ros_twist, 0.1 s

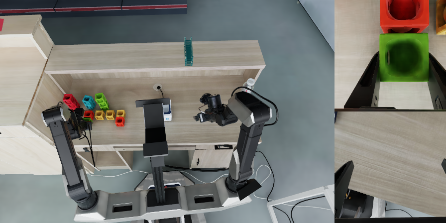R 326 -256 140, 54 18 -82, 22 -97 -6, 106. L 411 414 23, 64 -6 -76, -10 -100 0, 44. Camera -190 -30 1108, 50 -3 -87, -10 -99 -2

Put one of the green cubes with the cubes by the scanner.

right_twist: {linear: {x: 0.000, y: 0.000, z: 0.000}, angular: {x: 0.00, y: 0.00, z: 0.00}}
right_gripper: {position: 0.106}
left_twist: {linear: {x: 0.000, y: 0.000, z: 0.000}, angular: {x: 0.00, y: 0.00, z: 0.00}}
left_gripper: {position: 0.033}
